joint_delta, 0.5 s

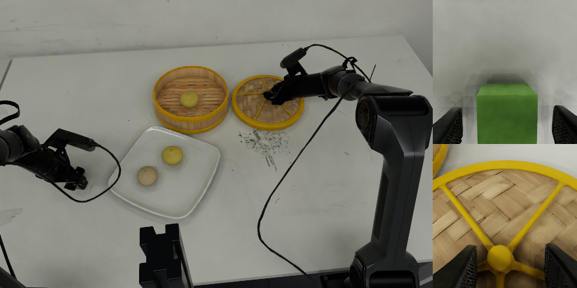R joints -6 127 -87 67 34 -94, 549 -229 52, 58 47 -66, 61 -79 -2, 41. L joints 8 99 -50 -16 36 49, 321 318 24, 20 -12 -97, -46 -89 2, 59. Camera -114 4 721, 59 -6 -81, -10 -99 0

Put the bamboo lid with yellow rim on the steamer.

R504500497503500493499 L514422453530620472501
